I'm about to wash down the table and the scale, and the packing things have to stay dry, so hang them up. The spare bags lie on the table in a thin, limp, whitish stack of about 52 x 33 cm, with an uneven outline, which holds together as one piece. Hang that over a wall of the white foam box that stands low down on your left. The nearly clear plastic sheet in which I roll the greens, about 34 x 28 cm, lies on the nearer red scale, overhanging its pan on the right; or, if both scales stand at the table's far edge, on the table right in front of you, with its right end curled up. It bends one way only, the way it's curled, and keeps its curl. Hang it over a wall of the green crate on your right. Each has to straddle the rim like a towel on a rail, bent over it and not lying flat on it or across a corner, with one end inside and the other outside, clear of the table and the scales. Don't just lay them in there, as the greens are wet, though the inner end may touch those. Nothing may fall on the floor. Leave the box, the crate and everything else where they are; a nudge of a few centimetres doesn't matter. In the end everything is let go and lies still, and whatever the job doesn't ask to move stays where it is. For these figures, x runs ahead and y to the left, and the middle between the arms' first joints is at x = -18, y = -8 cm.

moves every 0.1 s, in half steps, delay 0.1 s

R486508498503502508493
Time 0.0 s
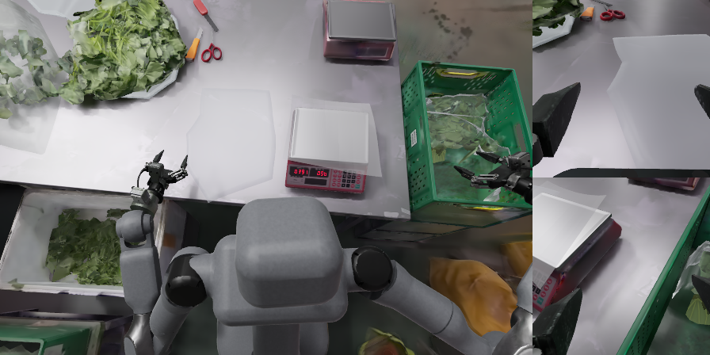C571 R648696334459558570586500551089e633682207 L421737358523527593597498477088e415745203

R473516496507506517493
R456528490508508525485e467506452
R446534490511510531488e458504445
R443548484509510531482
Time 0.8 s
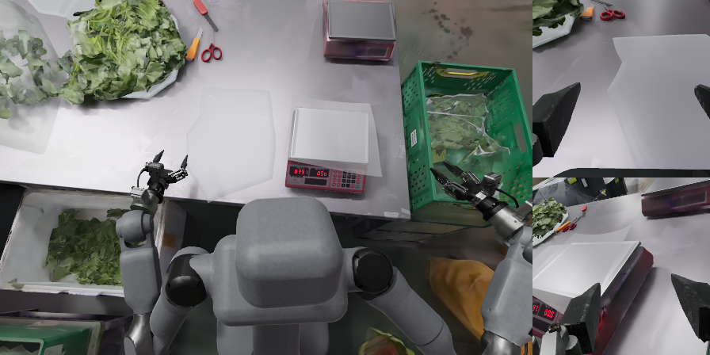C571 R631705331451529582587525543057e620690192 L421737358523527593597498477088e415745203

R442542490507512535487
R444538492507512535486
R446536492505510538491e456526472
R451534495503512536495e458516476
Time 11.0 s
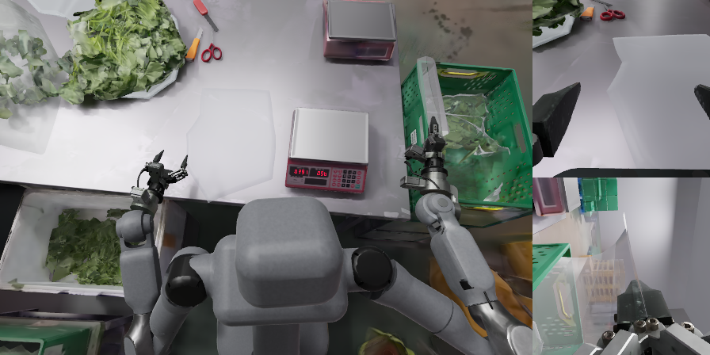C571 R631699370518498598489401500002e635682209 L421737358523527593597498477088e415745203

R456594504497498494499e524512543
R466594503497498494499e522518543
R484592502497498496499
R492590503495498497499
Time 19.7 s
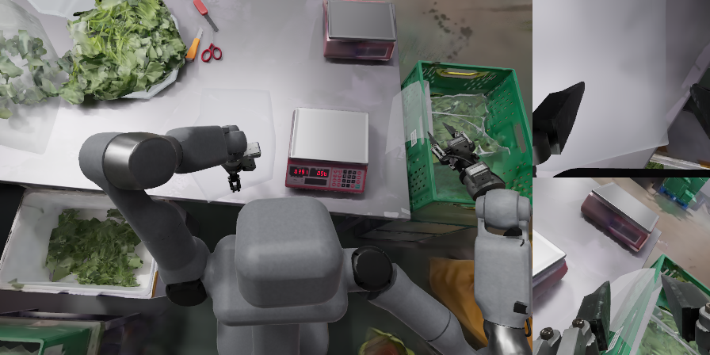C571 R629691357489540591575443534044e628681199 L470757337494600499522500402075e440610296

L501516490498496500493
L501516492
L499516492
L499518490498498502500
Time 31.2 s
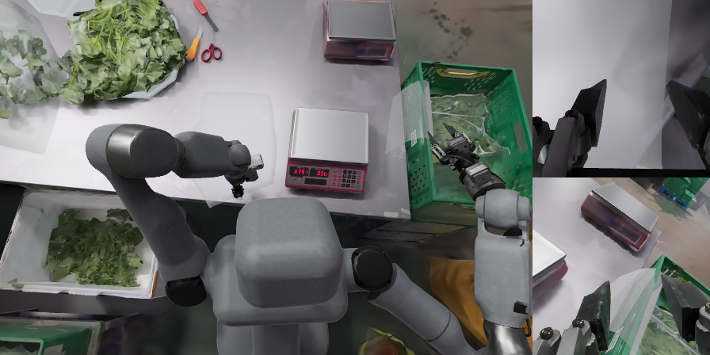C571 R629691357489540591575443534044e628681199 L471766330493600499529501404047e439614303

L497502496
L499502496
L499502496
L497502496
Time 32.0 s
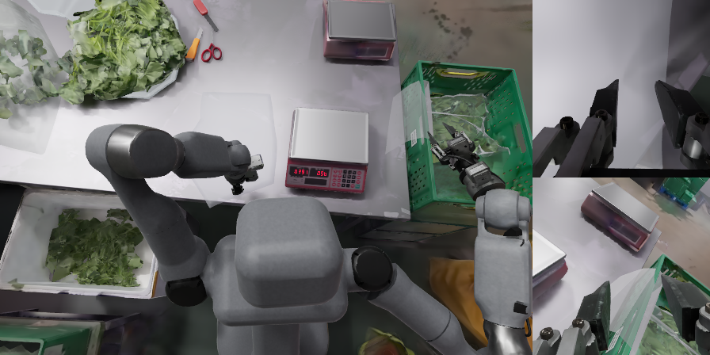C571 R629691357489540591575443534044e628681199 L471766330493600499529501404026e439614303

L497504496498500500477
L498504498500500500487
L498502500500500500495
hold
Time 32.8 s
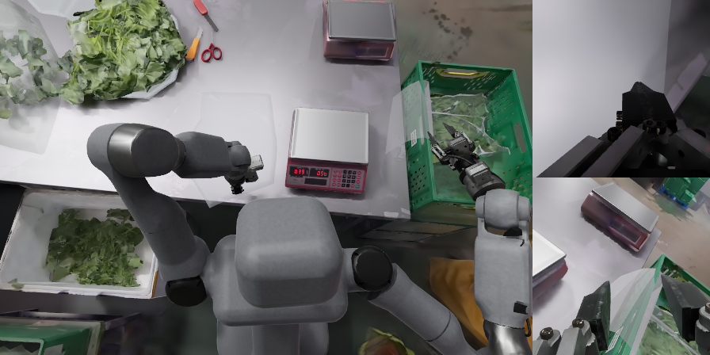C571 R629691357489540591575443534044e628681199 L471767329493600499529501404000e439615303

L500500500
L500500500
L500498500
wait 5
L500488500500500500514
L500476500500500500509
L493478479500494500524
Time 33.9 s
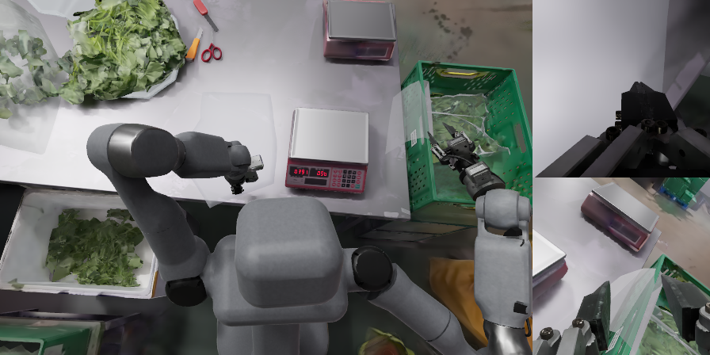C571 R629691357489540591575443534045e628681199 L471766329493600498529500404004e439614303

L490486457498490498518
L489502463498494498518
L494510489500498500509e512496498
L500508498e516498502
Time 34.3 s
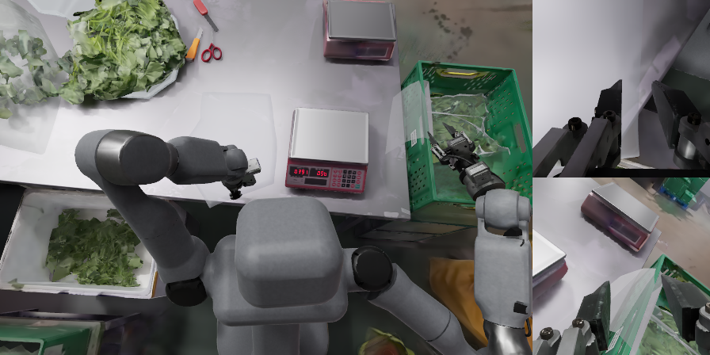C571 R629691357489540591575443534045e628681199 L470764324494600497533499406026e437612299

hold
hold
hold
L498504500
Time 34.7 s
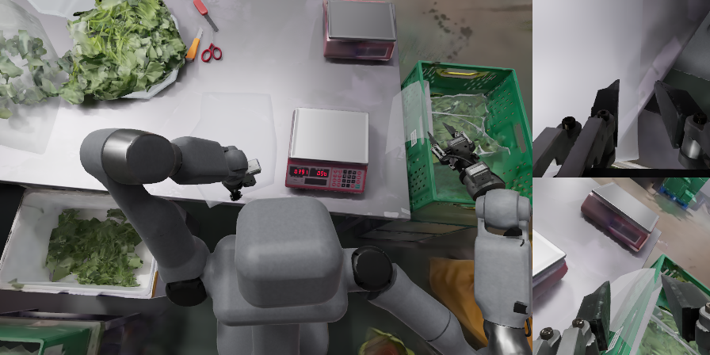C571 R629691357489540591575443534045e628681199 L470765324494600497533499406029e438612299

L500510500
L500508500
hold
L500504500500500500484
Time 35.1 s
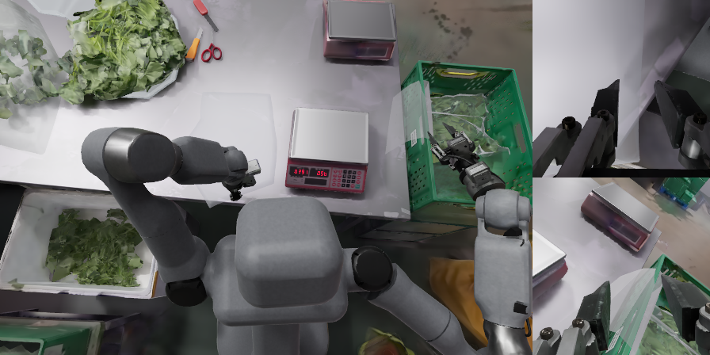C571 R629691357489540591575443534045e628681199 L470766324494600497534500406029e439612300

L500504500500500500484
L500506498500500500474
L501506494498500500482
L501504492498500500491
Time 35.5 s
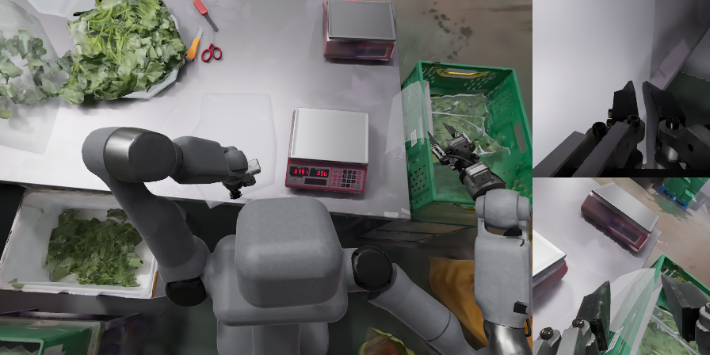C571 R629691357489540591575443534045e628681199 L470767324494600498534500406005e439613300

hold
hold
hold
hold
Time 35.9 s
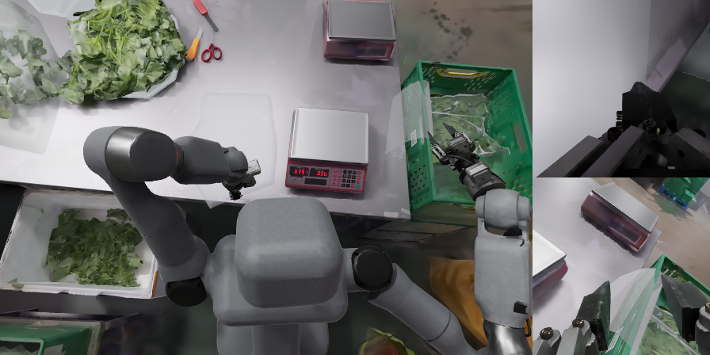C571 R629691357489540591575443534045e628681199 L470767324494600498534500406000e439613301

hold
L500486516500502500514
L501472536500504500510
L501476577502506500526
L502488601502508498520
L501498591502506498526
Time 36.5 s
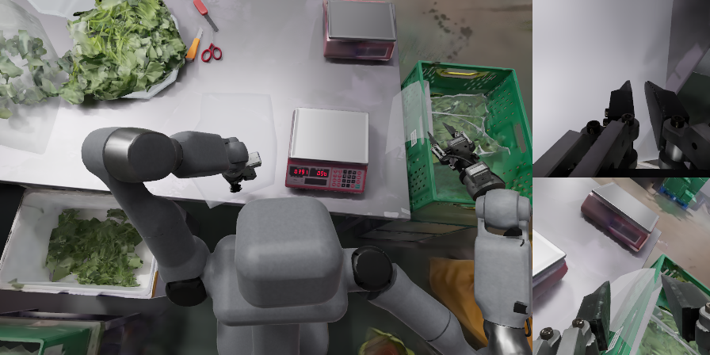C571 R629691357489540591575443534045e628681199 L470764332494600497529499404018e439613301

L501502575502504500517
L502512544500504500510e514516524
L501520524
L499514506
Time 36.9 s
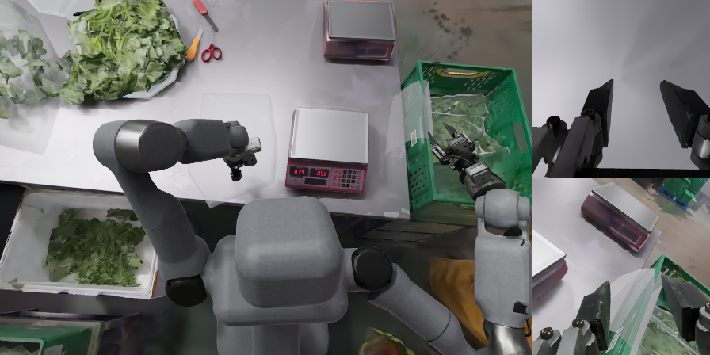C571 R629691357489540591575443534045e628681199 L470765343494600497526499403039e440616306

L499504504
L499502504
L499502504
L499502504
L499502504
L499502504
L499502504
L499502504
L499502504
L499502504
L499502504
L499502504
L476500499502506500500
L453500495502512500500
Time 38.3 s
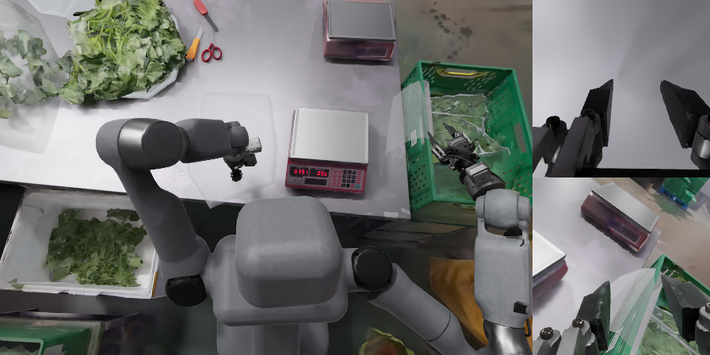C571 R629691357489540591575443534045e628681199 L470766344494600497525499403039e440617307

L434498487500516502500
L430498480498516502500
L432500479498516500500
L433500481498516500500e450498475
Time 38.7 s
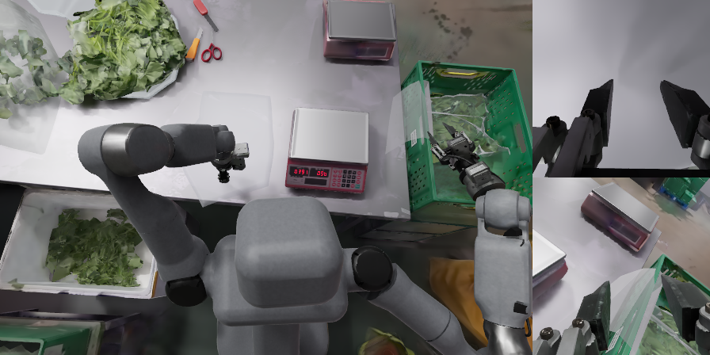C571 R629691357489540591575443534045e628681199 L459766342494600499512499401039e434616303

L433500481500516500500e448500473
L435502481500516500500
L434500479498516500500
L432500479498516500500
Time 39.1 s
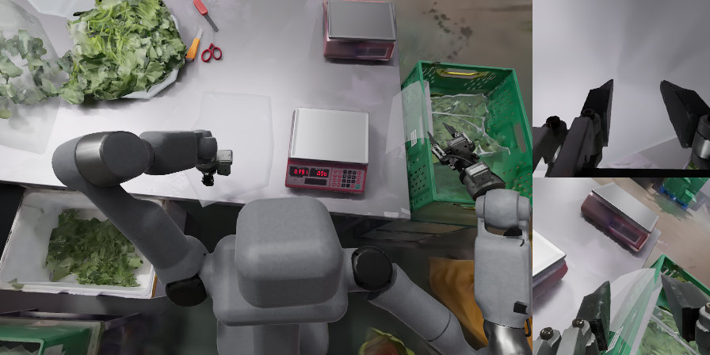C571 R629691357489540591575443534045e628681199 L446766339494600500499500400039e425615297

L430504480498516502500e461500471
L435502481500516502500e465500471
L459502484498508500500
L463498483498506500500
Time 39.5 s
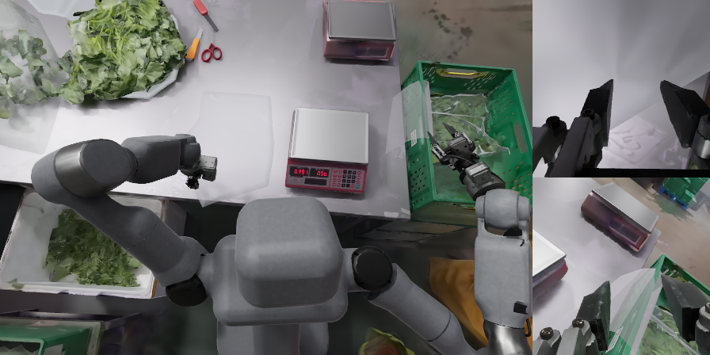C571 R629691357489540591575443534045e628681199 L434766337494600501487500401039e419614292

L462498487498510500500
L458498488498508500500
L471500492500506500500
L475500496500504500500
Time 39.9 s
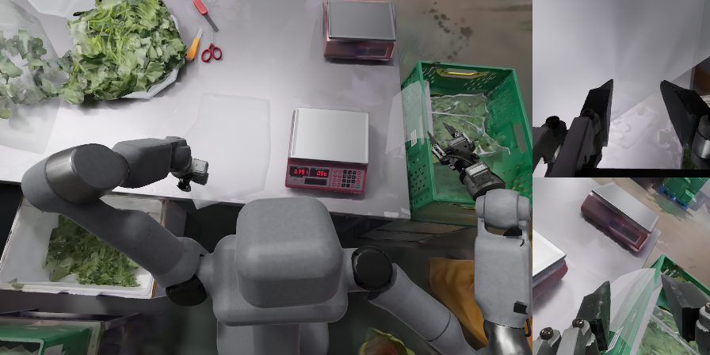C571 R629691357489540591575443534045e628681199 L428766335494600500480499402039e417614289

L479500495500504500500
L479502495500504502500
L479500495
L483500496500504500500
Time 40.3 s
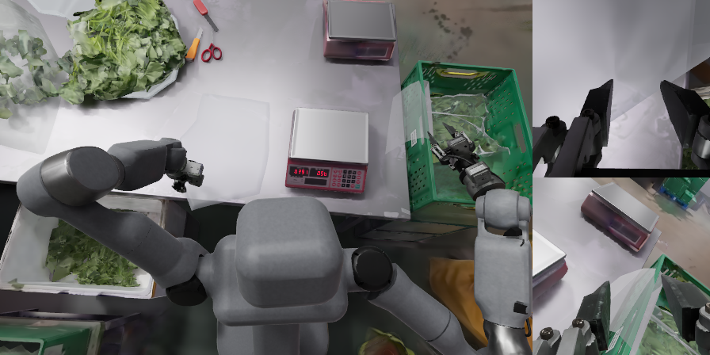C571 R629691357489540591575443534045e628681199 L424766334493600501477499403039e415614287

L481500497
L483500496500502500500
L488500498
L494502499
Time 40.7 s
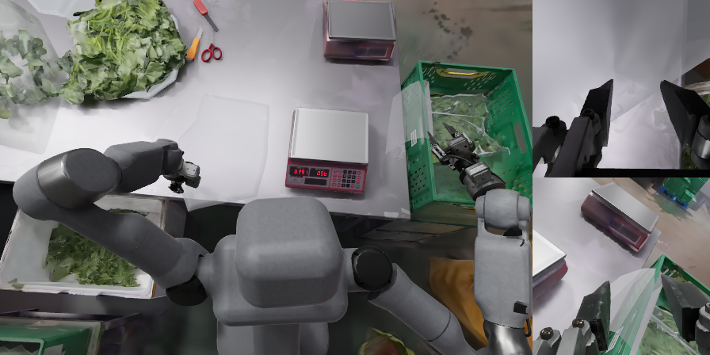C571 R629691357489540591575443534045e628681199 L422766333494600501474499403039e414614286

L496502501
L496502501
L500500500
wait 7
L511494505
L521488507
L530492512
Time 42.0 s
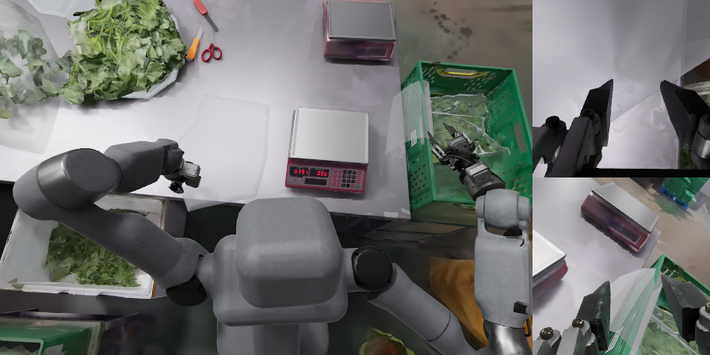C571 R629691357489540591575443534045e628681199 L423765333494600500475499403039e415614286

L528498512
L517506508
L507510505
L501508504
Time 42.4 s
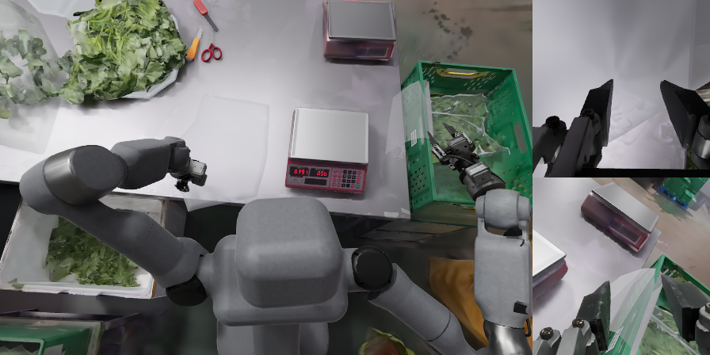C571 R629691357489540591575443534045e628681199 L427765334494600500475499403039e417614288

L501504504
L501502504
L501502504
L501502504
L501502504
L501502504
L501502504
L501502504
L501502504
L501502504
L501502504
L501502504
L485504506502506500500
L469504509502510500500
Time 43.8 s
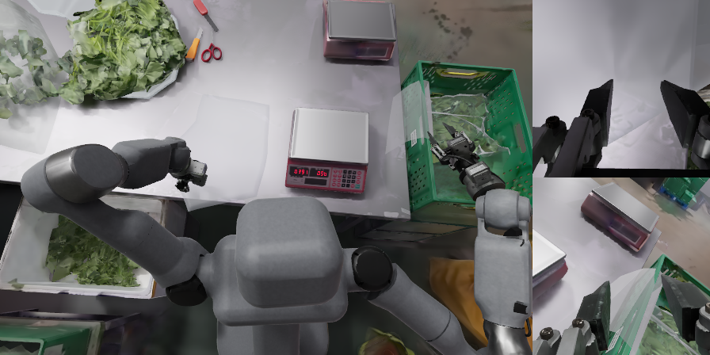C571 R629691357489540591575443534045e628681199 L427766335494600500474499404039e416614289

L457502510502510500500
L451498507500510502500
L450494503500510502500
L452496503498512502500
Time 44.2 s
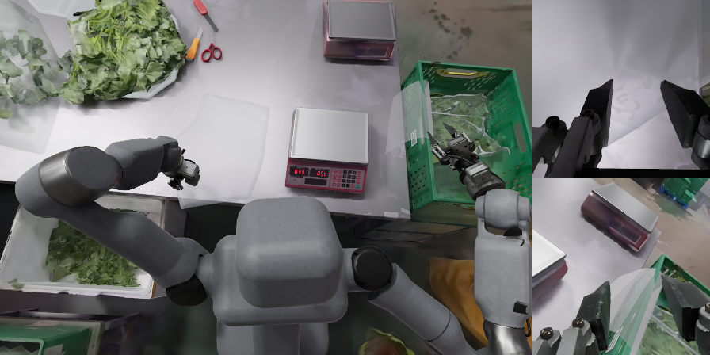C571 R629691357489540591575443534045e628681199 L421766337494600502465500406039e414614287

L454500505500512500500
L457506508500512500500
L456506506500510500500
L452508505500510500500
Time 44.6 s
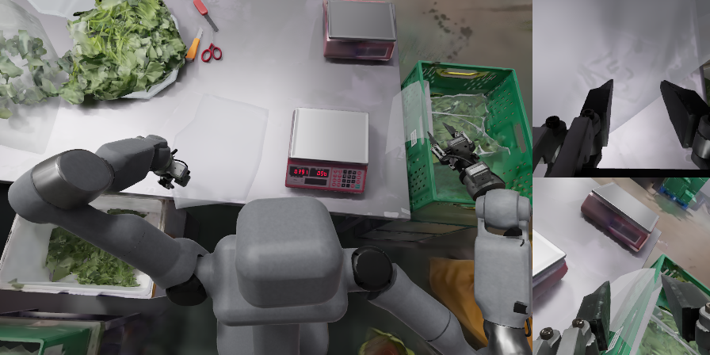C571 R629691357489540591575443534045e628681199 L413766338494600503456500410039e412615285

L452506503500510500500
L449502499498510502500
L465500495
L469498496498504502500
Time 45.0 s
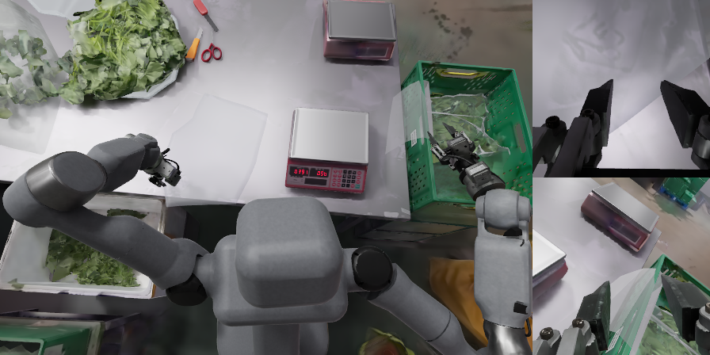C571 R629691357489540591575443534045e628681199 L406766340495600504449500414039e409616284

L469500498498506500500
L470502500500506500500
L478504501
L482504499500502500500
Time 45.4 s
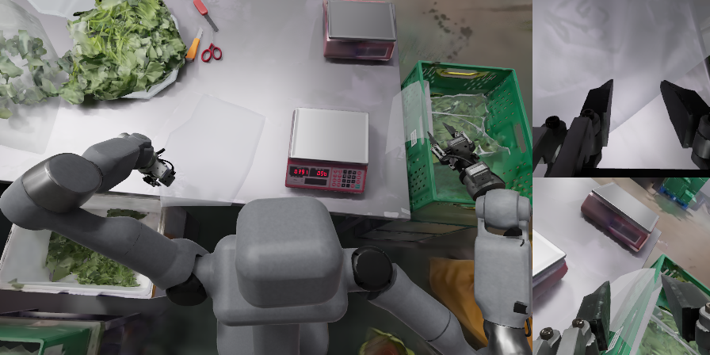C571 R629691357489540591575443534045e628681199 L402766340495600504445500416039e407617283

L480504499498504500500
L477504497498504502500
L477506497498504502500
L479508497
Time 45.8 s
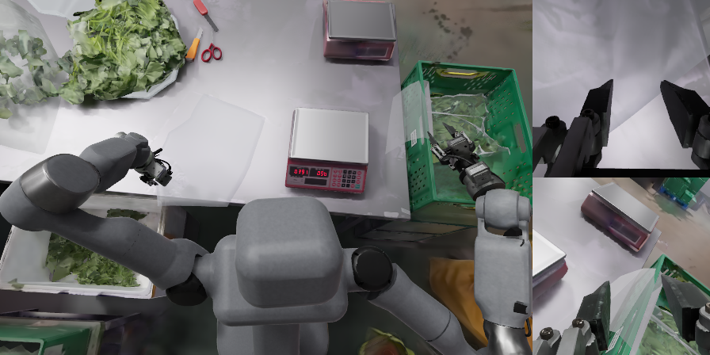C571 R629691357489540591575443534045e628681199 L399766341495600504443500418039e406618283

L483508494
L489508494
L493506491
L493506491
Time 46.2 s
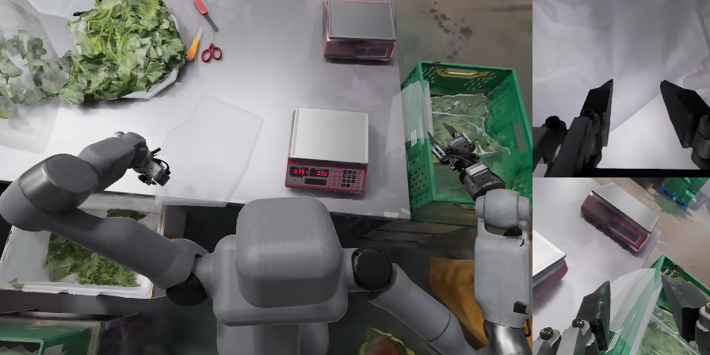C571 R629691357489540591575443534045e628681199 L398766341495600504442500419039e406618282

L500500500500500500500
hold
L500498498
L500496498
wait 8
L501482494508498497500
L502464486517494493500
L506454475526492486500
L511454466532492483500
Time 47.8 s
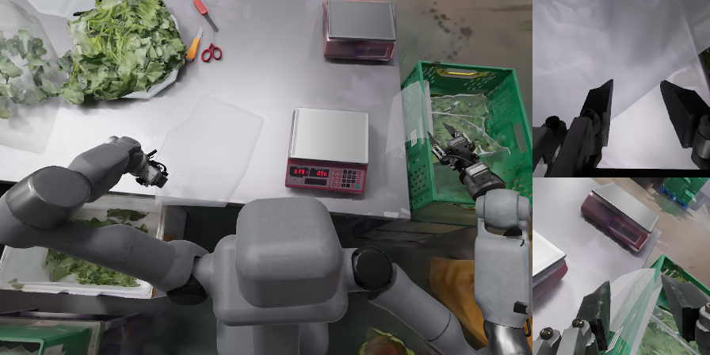C571 R629691357489540591575443534045e628681199 L398761339498599512444508418039e404616273

L515468463531494479500
L517482465527498478500
L519492465527500476500
L519494465531500473500
